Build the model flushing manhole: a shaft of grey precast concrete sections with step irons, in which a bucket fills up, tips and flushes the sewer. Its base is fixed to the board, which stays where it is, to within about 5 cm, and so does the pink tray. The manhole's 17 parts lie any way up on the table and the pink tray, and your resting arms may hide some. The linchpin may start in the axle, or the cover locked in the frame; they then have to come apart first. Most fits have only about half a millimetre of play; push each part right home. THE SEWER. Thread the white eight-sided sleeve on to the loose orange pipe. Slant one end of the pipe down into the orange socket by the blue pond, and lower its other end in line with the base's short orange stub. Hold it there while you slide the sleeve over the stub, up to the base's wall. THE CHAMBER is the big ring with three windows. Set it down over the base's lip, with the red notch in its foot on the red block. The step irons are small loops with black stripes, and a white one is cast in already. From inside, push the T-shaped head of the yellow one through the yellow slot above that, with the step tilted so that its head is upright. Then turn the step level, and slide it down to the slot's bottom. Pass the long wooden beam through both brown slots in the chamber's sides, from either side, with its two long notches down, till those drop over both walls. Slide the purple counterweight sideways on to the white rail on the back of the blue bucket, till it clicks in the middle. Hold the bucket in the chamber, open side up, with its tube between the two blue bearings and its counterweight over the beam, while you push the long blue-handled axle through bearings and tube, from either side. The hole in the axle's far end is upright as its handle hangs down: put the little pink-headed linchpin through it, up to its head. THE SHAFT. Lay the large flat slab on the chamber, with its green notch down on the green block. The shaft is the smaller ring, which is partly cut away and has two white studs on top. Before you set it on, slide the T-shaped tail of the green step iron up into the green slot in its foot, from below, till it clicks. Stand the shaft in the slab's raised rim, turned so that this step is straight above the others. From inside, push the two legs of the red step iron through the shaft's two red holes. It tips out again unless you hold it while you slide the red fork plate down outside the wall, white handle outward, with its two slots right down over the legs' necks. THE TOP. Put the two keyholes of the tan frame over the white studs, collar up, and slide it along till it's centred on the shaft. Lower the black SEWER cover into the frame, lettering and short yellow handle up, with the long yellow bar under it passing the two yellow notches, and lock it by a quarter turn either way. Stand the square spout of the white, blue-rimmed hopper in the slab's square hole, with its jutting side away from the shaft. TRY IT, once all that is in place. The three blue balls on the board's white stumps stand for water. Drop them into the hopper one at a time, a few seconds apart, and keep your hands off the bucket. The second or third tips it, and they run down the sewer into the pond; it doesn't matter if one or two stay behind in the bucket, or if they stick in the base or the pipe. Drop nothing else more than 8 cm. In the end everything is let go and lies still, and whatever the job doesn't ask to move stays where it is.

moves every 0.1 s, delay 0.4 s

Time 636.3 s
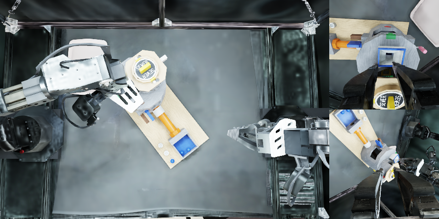C584 R541626250431572501429432481017 L478655273500600500434500575024

L533539451500519504500
L536541453501517502500
L537541454500515499500
L538541453500513497500
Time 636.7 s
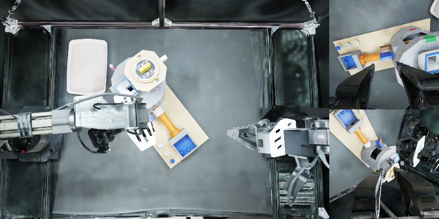C584 R541626250431572501429432481017 L489664252494600500458498591037

L536539456499511495500
L533538457498509494500
L523534469498506495500
L514530481499504496500
